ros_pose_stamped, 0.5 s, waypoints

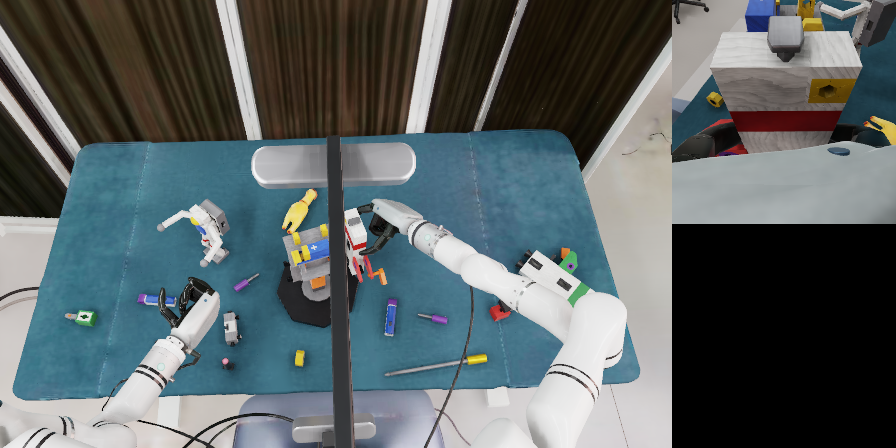R 504 -74 198, -23 83 -50, 97 26 -1, 66, tips -13 87 133, -25 140 150, -24 69 86, -40 74 74, -55 78 62. L 391 288 257, 81 54 -24, 48 -84 -25, 48, tips -11 89 128, 3 131 152, 10 72 83, 28 75 80, 45 79 71. Camera -43 0 1238, 49 -2 -87, -6 -100 -1
right_pose: {position: {x: 0.5040, y: -0.0743, z: 0.1980}, orientation: {x: -0.530, y: -0.686, z: -0.299, w: 0.399}}
right_gripper: {position: 0.0656}
right_thumb: {thumb_x: -0.0126, thumb_y: 0.0869, thumb_z: 0.1329}
right_index: {index_x: -0.0253, index_y: 0.1402, index_z: 0.1503}
right_middle: {middle_x: -0.0239, middle_y: 0.0688, middle_z: 0.0859}
right_ring: {ring_x: -0.0395, ring_y: 0.0744, ring_z: 0.0735}
right_little: {little_x: -0.0554, little_y: 0.0776, little_z: 0.0621}
left_pose: {position: {x: 0.3914, y: 0.2884, z: 0.2566}, orientation: {x: -0.776, y: -0.128, z: -0.563, w: 0.253}}
left_gripper: {position: 0.0482}
left_thumb: {thumb_x: -0.0115, thumb_y: 0.0885, thumb_z: 0.1285}
left_index: {index_x: 0.0026, index_y: 0.1307, index_z: 0.1515}
left_middle: {middle_x: 0.0102, middle_y: 0.0724, middle_z: 0.0833}
left_ring: {ring_x: 0.0284, ring_y: 0.0753, ring_z: 0.0798}
left_little: {little_x: 0.0450, little_y: 0.0793, little_z: 0.0707}

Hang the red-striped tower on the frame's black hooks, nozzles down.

right_pose: {position: {x: 0.5020, y: -0.0648, z: 0.1980}, orientation: {x: -0.528, y: -0.688, z: -0.300, w: 0.397}}
right_gripper: {position: 0.0178}
right_thumb: {thumb_x: -0.0126, thumb_y: 0.0868, thumb_z: 0.1331}
right_index: {index_x: -0.0252, index_y: 0.1408, index_z: 0.1503}
left_pose: {position: {x: 0.3920, y: 0.2885, z: 0.2566}, orientation: {x: -0.776, y: -0.129, z: -0.563, w: 0.254}}
left_gripper: {position: 0.0545}
left_thumb: {thumb_x: -0.0116, thumb_y: 0.0895, thumb_z: 0.1273}
left_index: {index_x: 0.0027, index_y: 0.1294, index_z: 0.1514}
